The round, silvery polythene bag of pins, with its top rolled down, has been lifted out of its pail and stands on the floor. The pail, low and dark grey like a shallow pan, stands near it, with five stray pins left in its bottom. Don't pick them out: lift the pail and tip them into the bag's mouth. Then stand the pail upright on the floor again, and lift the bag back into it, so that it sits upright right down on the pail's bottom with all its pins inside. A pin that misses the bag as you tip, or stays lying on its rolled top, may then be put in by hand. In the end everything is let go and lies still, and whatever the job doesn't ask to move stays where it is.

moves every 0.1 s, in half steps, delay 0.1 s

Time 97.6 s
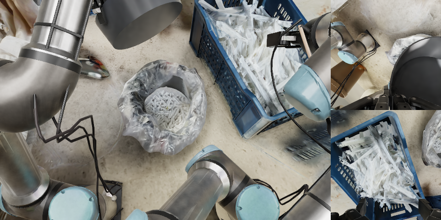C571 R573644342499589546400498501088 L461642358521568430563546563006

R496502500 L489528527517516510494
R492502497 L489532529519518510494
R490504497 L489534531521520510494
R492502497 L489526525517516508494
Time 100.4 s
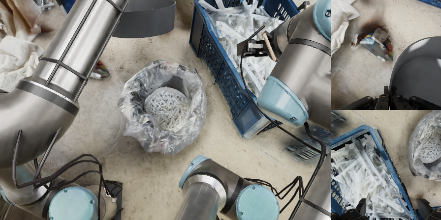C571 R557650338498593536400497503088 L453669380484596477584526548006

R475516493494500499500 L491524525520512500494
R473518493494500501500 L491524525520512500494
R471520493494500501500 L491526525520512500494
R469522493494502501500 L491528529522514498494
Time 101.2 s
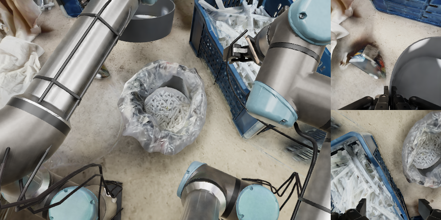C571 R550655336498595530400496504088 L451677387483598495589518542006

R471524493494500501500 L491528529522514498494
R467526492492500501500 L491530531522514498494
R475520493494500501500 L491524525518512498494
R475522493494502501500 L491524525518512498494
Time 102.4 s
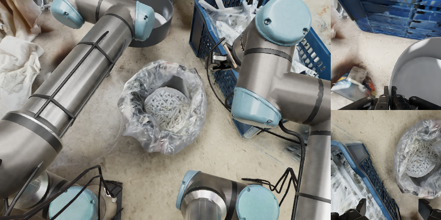C571 R540663334497597523400496505088 L448688396487597520595506530006

R477526493494500501500 L491524523516512498494
R479526494494502501500 L491524523517512496494
R479528494494502501500 L491526523517514496494
R477532493494502501500 L491530525519514494494
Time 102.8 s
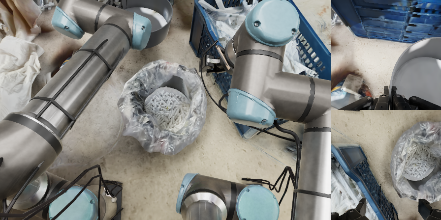C571 R537666333496598520400495505088 L447692398490596528597503525006

R477532493492500501500 L491534525519516494494
R477534493492500499500 L491536525517516494494
R477534493492500499500 L491538525517518494494
R479536494492500499500 L491540525517520494494
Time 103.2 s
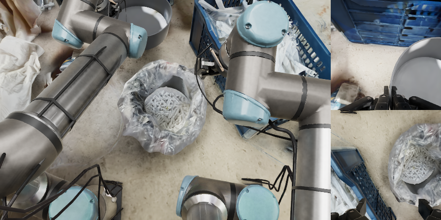C571 R534670332496598517400495506088 L447696401495594535598499519006

R479536494492502501500 L491538523515520494494
R481536494494502501500 L491538523515520496494
R481536494494502501500 L492538521515520496494
R483536494494500501500 L494540521513520495494
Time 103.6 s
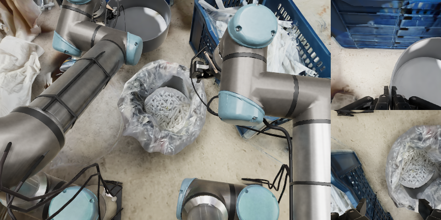C571 R532674331496599514400495507088 L446701404500591541599495510006

R482536496494500501500 L494538521513520493494
R484536496492500501500 L494540521511520493494
R484536496492500501500 L494540521511522493494
R484536496492502501500 L492542521511522495494
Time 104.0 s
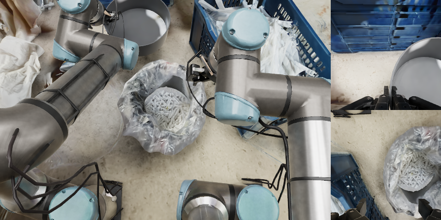C571 R530678331496599511400495507088 L445706406506589545600493501006

R486534496494502499500 L492540519509522495494
R488534497494502499500 L492540519509522495494
R488534497494500499500 L494540519507520495494
R490534497494500501500 L494542519506520497494
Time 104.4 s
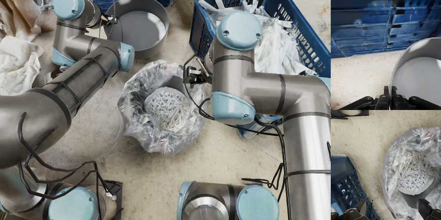C571 R528682330496600508400495508088 L445712409513588547599491491006

R490532497494500501500 L494540519506520497494
R490532497494500501500 L494540517506520497494
R490532497494500501500 L494542517504520496494
R492530497 L494542517504520496494
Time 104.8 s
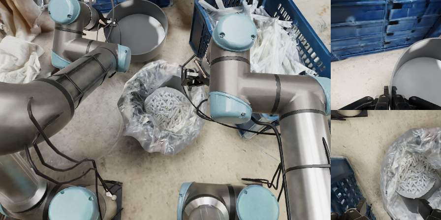C571 R527686330495600506400495508088 L444717411518586547598489482006

R492530497494502501500 L494540515504518498494
R494522497 L494528515502514498494
R496520498 L494526513502512498494
R496518498 L495524511502510498494
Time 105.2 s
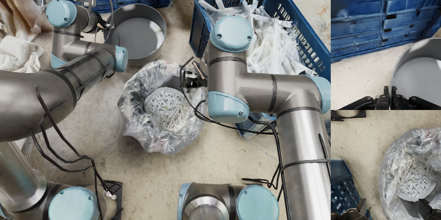C571 R526689329495600504400495508088 L444722412522586546596489475006

R496518500 L497524512502510498494
R496516500498500500500 L497524512502510500494
R496516500 L497522510502510500494
R498514500 L497520510502510500494
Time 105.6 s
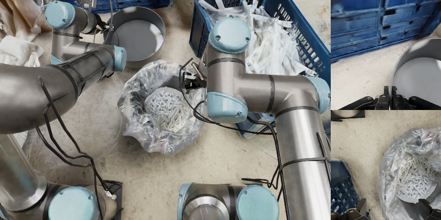C571 R526691329495600503401495509088 L444725413524586546595489471006

R498514500496500500500 L497518510502508500494
R498512500 L497516508502508500494
R498510500 L497514508500506500494
R498508500 L497512508
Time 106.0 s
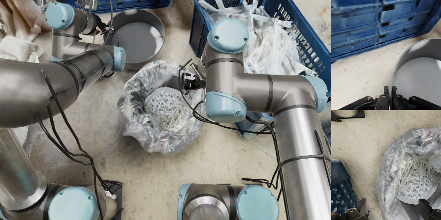C571 R526692329495600502401495509088 L444728413526586545594489467006

R500508500 L497512508500506500494
R500508500 L497510506
R500508498 L497510506
R500506498 L497508506502504500494
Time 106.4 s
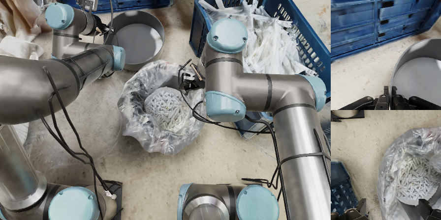C571 R526693329495600502401495509088 L443730414527586544593489465006

R500506500 L497506506
R500504500 L497504506
R500504500 L497504506502504498494
R500504500 L497504506
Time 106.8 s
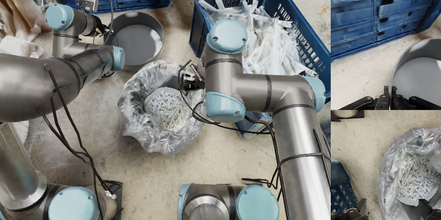C571 R526694329495600501401495509088 L443731414527586544593489464006

R498504500 L497504506
L498504504
R498504500 L498504504
R500502500498500500500 L498504504
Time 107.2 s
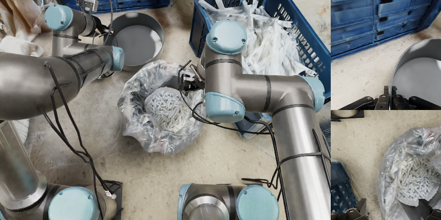C571 R525694329495600501401495509088 L443731414529585544592488463006

R500502500 L498506504
R500502500 L498506504
L498506504
L498504502
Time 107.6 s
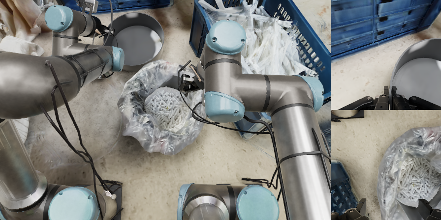C571 R525695329495600501401495509088 L443732414529585544592488463006

L498504502
hold
hold
L498502500500500502520
L498502500500500502520
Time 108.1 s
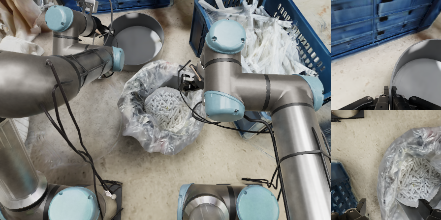C571 R525695329495600500401495509088 L443732415529585544592488462006

L498502500500500502520
L498502500498498500520
L498502500500498500515
hold
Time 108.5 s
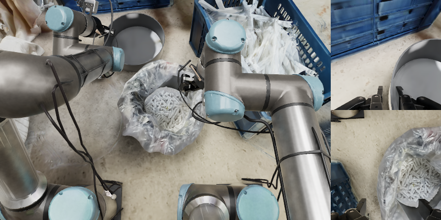C571 R525695329495600500401495509088 L443733414528585544592489463026

hold
hold
hold
hold
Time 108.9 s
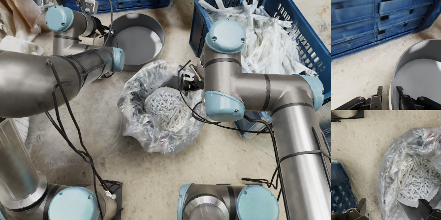C571 R525695329495600500401495509088 L443733415528585544592489463026

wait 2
L500484498500502500506
L498468496500502500506
L496442479498500502512
L496418465496498502512
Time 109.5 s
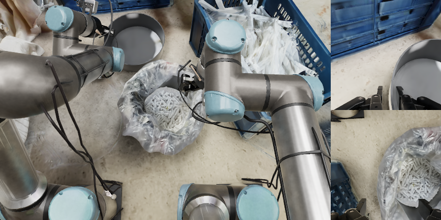C571 R525695329495600501401495509088 L443731414528585544592489463029

L505408438493496505519
L516406413489494507516
L532404389485492508529
L546404372483490510526
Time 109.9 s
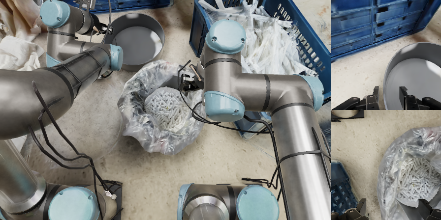C571 R525695329495600501401495509088 L444720406526587542593489465043

L556402361479490512540
L562402356476488513539
L547424388481490512532
L549424387481490512524
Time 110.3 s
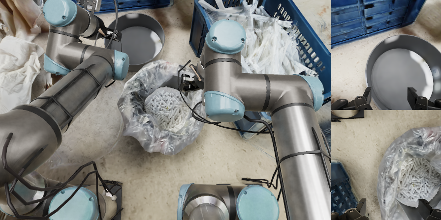C571 R525695329495600501401495509088 L451709390520592534595491470072

L549422383478488514515
L554414371476488515500
L560408360472486517500
L558404354472486517500
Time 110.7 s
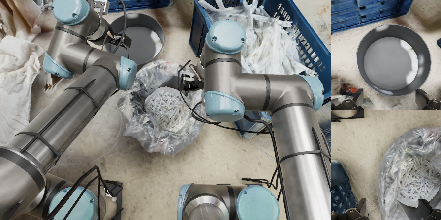C571 R525695329495600501401495509088 L457700376513596526597494475087

L545424388478488514500
L541422386478488514500
L539424388478488514500
L541420382476486515500
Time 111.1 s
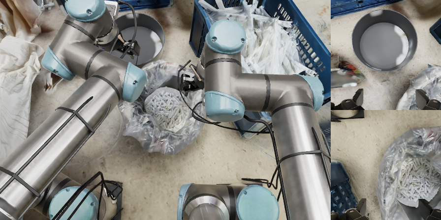C571 R525695329495600501401495509088 L463690361505598516598498481087

L541422386474486515500
L538426392474486515500
L530438413478488514500
L524452432481490512500
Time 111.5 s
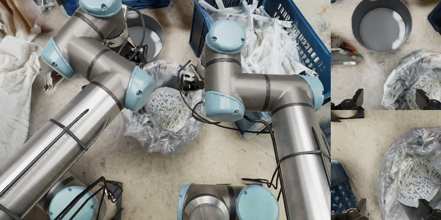C571 R525695329495600501401495509088 L468682348498600506599503487087

L515466455487494509500
L509478473491496505500
L504486484
L503492492
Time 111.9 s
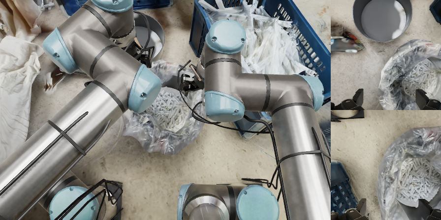C571 R525695329495600501401495509088 L470678343495600500599505489087

L500494496
L500496498
hold
hold
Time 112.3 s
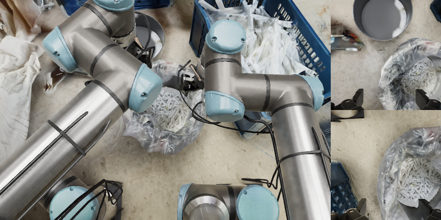C571 R525695329495600501401495509088 L470678342494600500599506489087

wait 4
R500508500 L502512496
R500516500 L503522494
R500524500 L503534490
R500530500 L504540486
R500532500 L504544486
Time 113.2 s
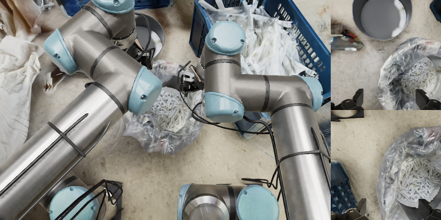C571 R525696329495600501401495509088 L470680342495600500599505489087

R500534500 L504546484
R500534500 L504546484
R500534500 L504548484
R500534500 L504548484
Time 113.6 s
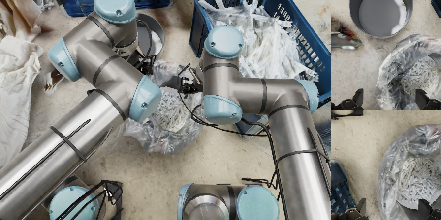C571 R525700329495600501401495509088 L471685340495600500599505489087

R500534500 L506548485
R500534500 L506548485
R500532500 L506546485
R500532500 L504546484
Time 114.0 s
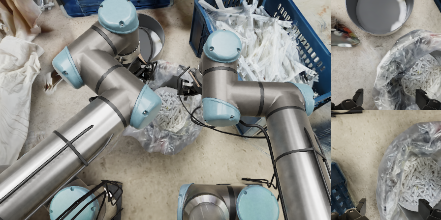C571 R525704329495600501401495509088 L471691338495600500599505489087

R500532500 L504546484
R500534500 L504546484
R500534500 L504548484
R500534500 L504548484
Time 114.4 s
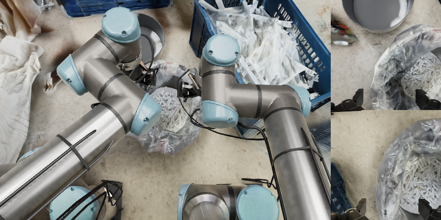C571 R525708329495600501401495509088 L472696337495600500599505489087

R500534500 L504548484
R500534500 L504548486
R500534500 L504548486
R500534500 L501548490
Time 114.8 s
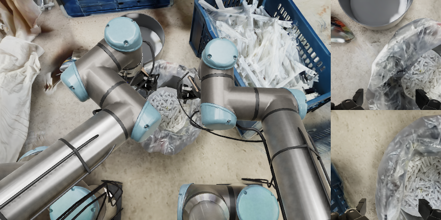C571 R525712329495600501401495509088 L472701335495600500599505489087

R500534500 L501550494
R500534500 L500550496
R500534500 L500550498
R500532500 L500550498
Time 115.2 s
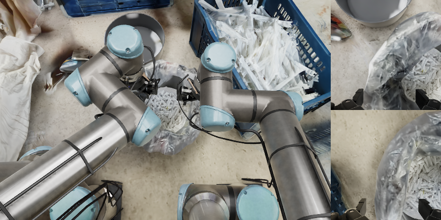C571 R525716329495600501401495509088 L473707334495600500599505489087

R500532500 L500550498
R500532500 L498552498
R500534500 L498552498
R500534500 L498552498
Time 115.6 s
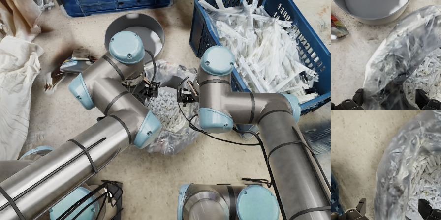C571 R525719329495600501401495509088 L473712334495600500599505489087

R500534498 L498550498
R500526498500500502460 L498540498500502500460
R500518498500500500460 L498528498500502500460
R500510500500500500460 L498518498500502500460
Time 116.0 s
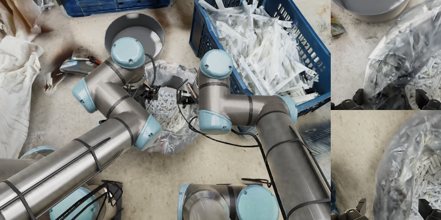C571 R525723329495600501401495509087 L473718334495600500599505489087

R500506500 L498510498
R500504500500500500460 L500506498500500500460
R500502500500500500460 L500504498500500502460
R500502500500500500460 L500502500500500502460
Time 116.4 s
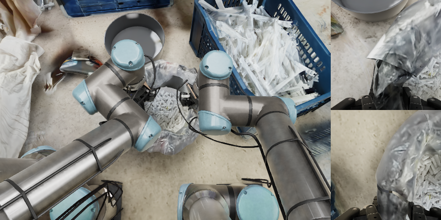C571 R525724329495600501401495509048 L473719334495600501599505489047

R500502500500500500460 L500500500500500502460
R500500500500500500467 L498500500500500500460
R500500500500500500467 L498498500500500500468
R500500500500500500467 L500498500500500500472
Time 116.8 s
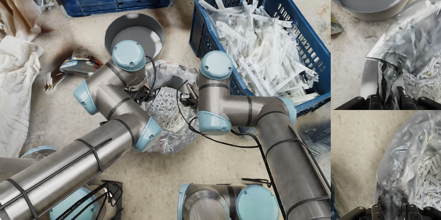C571 R525724329495600501401495509034 L473719334494600500599506489027

L500498500500500500472
L500498500500500500472
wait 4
R500490500 L500484500
R500482500 L500466500
R498454502 L500432502
R497430506 L499400506
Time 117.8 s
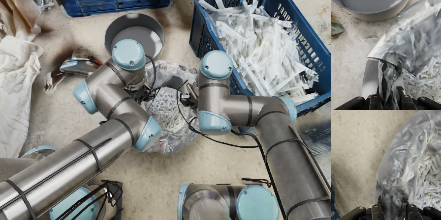C571 R525723329495600500401495509034 L472716334494600500599506489027

R492398521 L494370519
R486372533 L488348533
R475360560 L475344560
R467354583 L467344583
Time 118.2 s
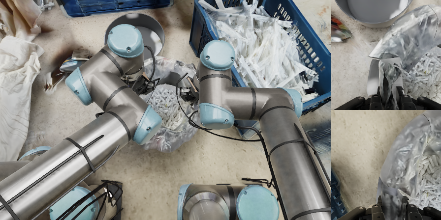C571 R524711332495600500401495509034 L472701337494600500599506489026

R472388571 L470384571
R464398591 L462396590
R456404606 L456404606
R448402627 L448402627
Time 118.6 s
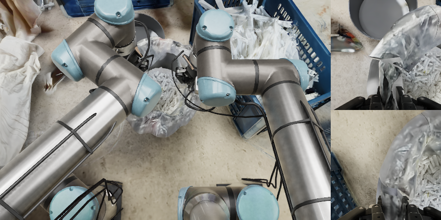C571 R520697342495600500401495509034 L467686347494600500599506489026

R442398642 L442400642
R453422612 L453422614
R453424612 L453426614
R453426612 L453426614
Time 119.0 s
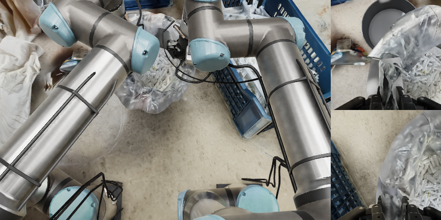C571 R514686357495600500401495509034 L461676362494600500599506489026

R456430604 L456432606
R461436596 L459436598
R472454569 L470454571
R481470544 L481470546
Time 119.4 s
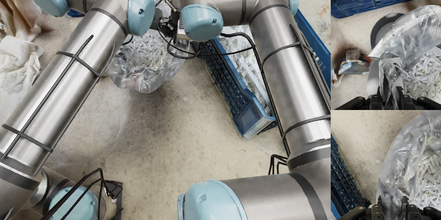C571 R509678369495600500401495509034 L456668374494600500599506489026

R489484525 L489484525
R495490511 L494492513
R497494506 L497496506
R498496502
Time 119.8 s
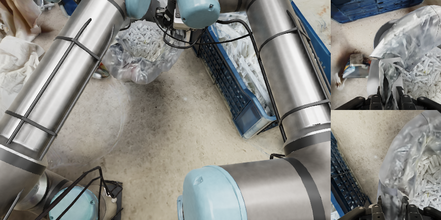C571 R508676372495600501401495509034 L455665377494600500599506489026

hold
L502502496
L502502496
L502502496
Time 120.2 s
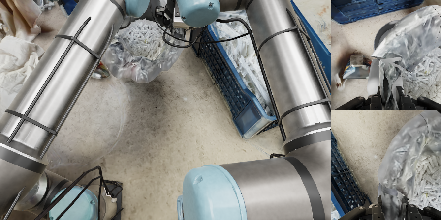C571 R508676372495600500401495509034 L455665377494600500599506489026

L502502496
hold
hold
hold
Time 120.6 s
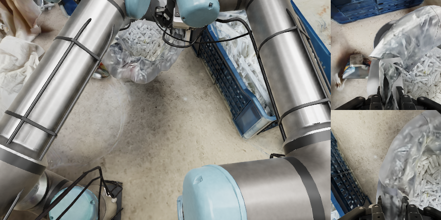C571 R508676372495600500401495509034 L455666377495600501599505489026

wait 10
R497508508 L497506510
R494514517 L494512517
R491520525 L491518525
R489526531 L489522529
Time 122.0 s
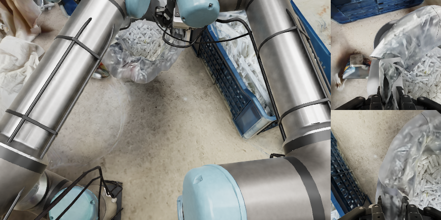C571 R508676373495600501401495509034 L455667378494600500599506489026

R486528533 L489524531
R484530532 L486526533
R484530534 L486526533
R484532534 L486526535
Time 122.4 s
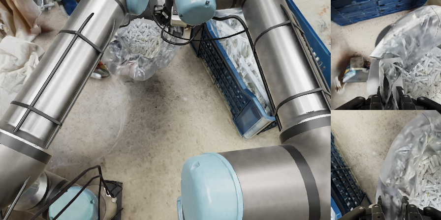C571 R506680377495600501401495509034 L453670382494600500599506489026

R484532534 L486524535
R484532534 L486524535
R484532534 L486524535
R484532534 L486524535
